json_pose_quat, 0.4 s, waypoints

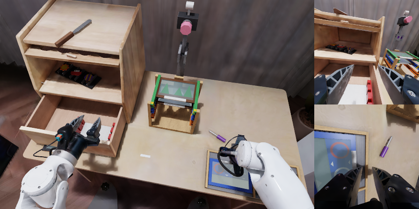R 422 -337 56, 34 -1 -94, 94 -3 34, 25. L 396 214 235, 97 -8 -24, -5 -99 13, 59. Camera 84 -72 861, 55 9 -83, 15 -99 0
{"right": {"position": [0.422, -0.337, 0.056], "rotation": [0.125, 0.709, 0.684, 0.120], "gripper": 0.025}, "left": {"position": [0.396, 0.214, 0.235], "rotation": [0.066, 0.788, 0.018, 0.612], "gripper": 0.059}}

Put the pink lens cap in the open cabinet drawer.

{"right": {"gripper": 0.024}, "left": {"position": [0.491, 0.112, 0.308], "rotation": [0.077, 0.769, 0.001, 0.634], "gripper": 0.060}}
